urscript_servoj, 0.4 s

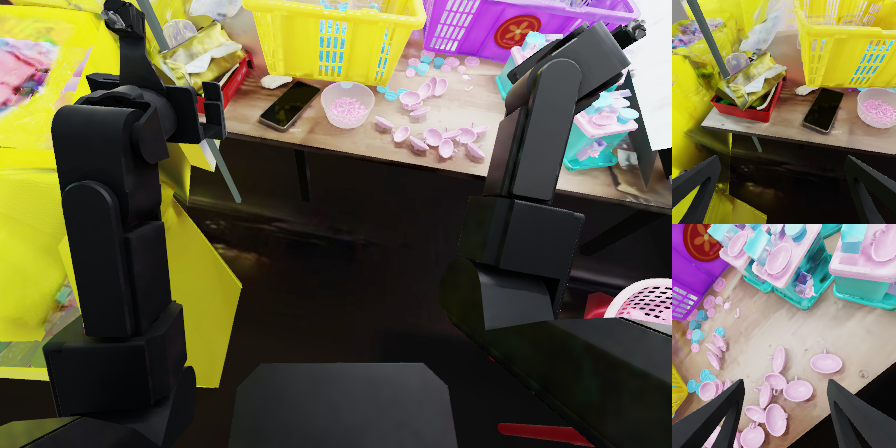R joints -35 -5 -11 -91 13 -45 80, 653 -315 154, 61 -29 -74, -74 -55 -39, 64. L joints 14 -8 2 120 6 -1 -68, 581 239 210, 91 1 -40, -2 -100 -7, 99. Torso joints 100. Base. Camera 216 27 483, 50 -1 -87, 0 -100 1
servoj([-0.6060, -0.0841, -0.1888, -1.5957, 0.2318, -0.7845, 1.3885]) # right
rq_move(92) # right
servoj([0.2430, -0.1439, 0.0338, 2.1019, 0.1011, -0.0207, -1.1903]) # left
rq_move(3) # left
set_torso([0.100])
set_base([0.000, 0.000, 0.0000])

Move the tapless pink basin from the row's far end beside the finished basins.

set_base([0.019, 0.006, 0.0088])
